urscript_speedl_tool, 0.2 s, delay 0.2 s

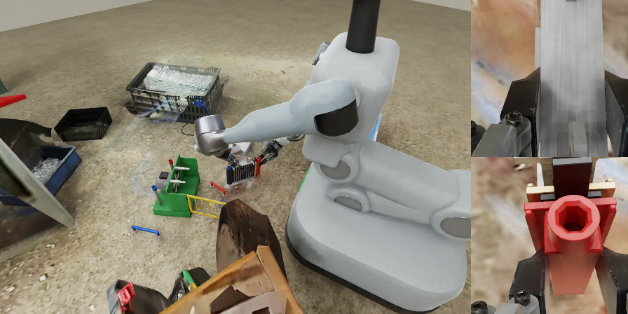R 124 999 939, -66 70 -27, -37 0 93, 26. L 24 982 899, 53 82 21, 37 0 -93, 29. Camera 1090, 0 71 70, 100 0 0

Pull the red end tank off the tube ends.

speedl(in_tool([-0.018, 0.001, -0.018, 0.00, 0.00, 0.00]), a=5) # right
rq_move(255) # right
speedl(in_tool([0.000, 0.000, 0.000, 0.00, 0.00, 0.00]), a=5) # left
rq_move(255) # left
